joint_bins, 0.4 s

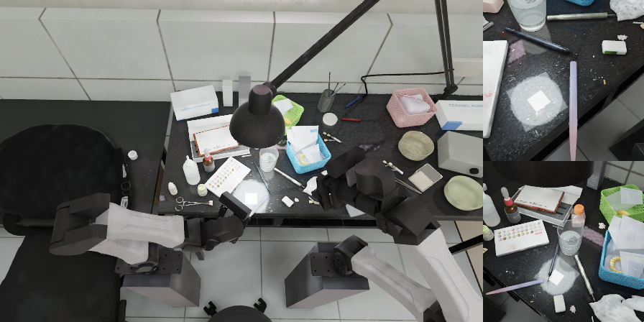R joints 34 34 56 -57 -1 0, 148 -198 227, 67 47 -58, 57 -82 0, 50. L joints -81 72 26 -1 -33 -29, 117 35 32, 62 -48 -62, -62 -78 -2, 40. Camera -185 24 929, 51 0 -86, 1 -100 1

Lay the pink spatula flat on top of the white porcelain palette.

128 128 128 128 128 128 172 151 167 148 154 146 146 139
